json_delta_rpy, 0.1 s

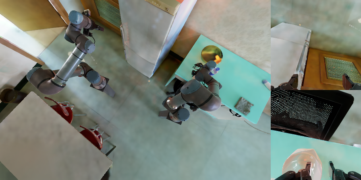R 460 -487 65, 0 0 -100, 2 100 0, 38. L 370 516 430, 48 0 -88, -1 100 0, 88. Camera -171 -55 1366, 18 8 -98, 39 -92 0

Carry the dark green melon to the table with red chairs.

{"right": {"position": {"x": 0.0, "y": 0.1, "z": 5.7}}}
